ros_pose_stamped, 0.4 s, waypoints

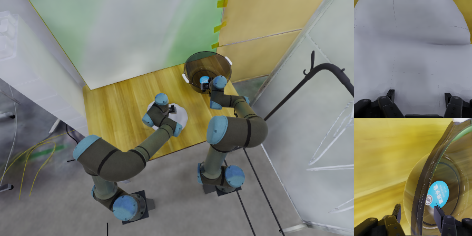R 634 -390 133, 46 -9 -88, 87 -17 47, 55. L 486 -10 73, 0 0 -100, -100 7 0, 69. Camera -48 39 1250, 41 -11 -90, -26 -97 0
right_pose: {position: {x: 0.6340, y: -0.3898, z: 0.1334}, orientation: {x: 0.747, y: 0.618, z: 0.156, w: 0.187}}
right_gripper: {position: 0.0553}
left_pose: {position: {x: 0.4861, y: -0.0100, z: 0.0726}, orientation: {x: -0.683, y: 0.731, z: 0.001, w: 0.001}}
left_gripper: {position: 0.0691}

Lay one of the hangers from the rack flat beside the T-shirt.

right_pose: {position: {x: 0.6275, y: -0.3896, z: 0.1582}, orientation: {x: 0.749, y: 0.617, z: 0.158, w: 0.185}}
right_gripper: {position: 0.0547}
left_pose: {position: {x: 0.4860, y: -0.0100, z: 0.0966}, orientation: {x: -0.680, y: 0.733, z: -0.002, w: 0.002}}
left_gripper: {position: 0.0684}
